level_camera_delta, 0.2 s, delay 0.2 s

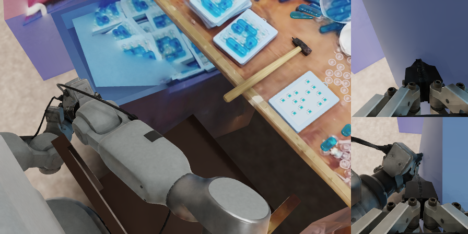R -257 951 463, -31 79 53, 86 -1 51, 0. L -295 1109 567, 13 55 83, 99 0 -15, 0. Camera 777, 0 92 40, 100 0 0

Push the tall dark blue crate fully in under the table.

R532500515503505495500 L529482502503503495500
